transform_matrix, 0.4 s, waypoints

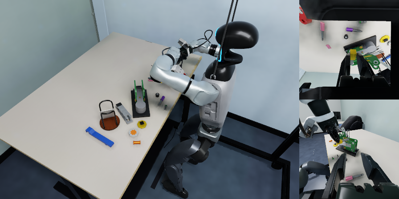R 275 -147 184, 39 90 -18, 92 -40 1, 36. L 259 -5 158, 24 7 -97, -23 97 2, 16. Camera -94 711 843, 35 -59 -73, -86 -52 1
right matrix: 0.067 0.917 0.393 0.275 0.168 -0.399 0.902 -0.147 0.983 0.005 -0.181 0.184; gripper: 0.036
left matrix: -0.942 -0.231 0.244 0.259 -0.219 0.973 0.074 -0.005 -0.254 0.016 -0.967 0.158; gripper: 0.016

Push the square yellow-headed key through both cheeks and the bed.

right matrix: 0.067 0.917 0.393 0.274 0.168 -0.399 0.901 -0.148 0.983 0.006 -0.181 0.184
left matrix: -0.780 -0.588 0.217 0.279 -0.565 0.809 0.162 -0.042 -0.271 0.004 -0.963 0.065; gripper: 0.000
